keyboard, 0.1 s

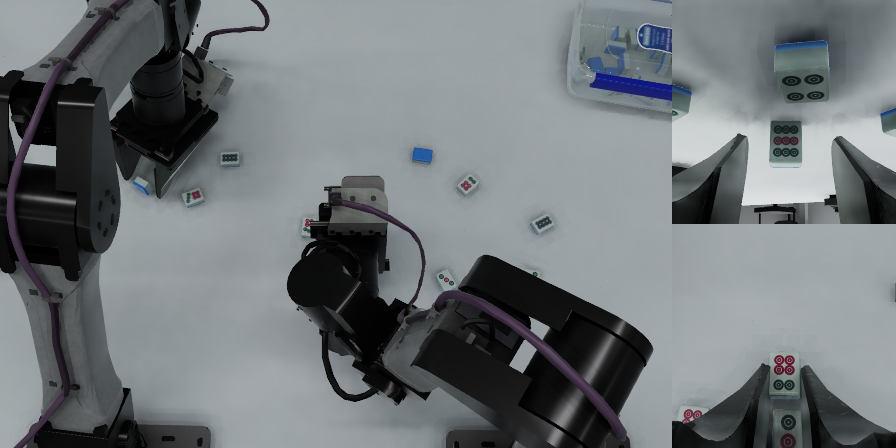R 12 825 298, 0 25 97, 100 -1 0, 16. L -236 839 342, -13 96 -23, 86 0 -51, 45. Camera 860, -1 95 32, 100 1 0

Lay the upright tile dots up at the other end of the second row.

R> d1 f4 s1 k1 l1 x7 L> x36
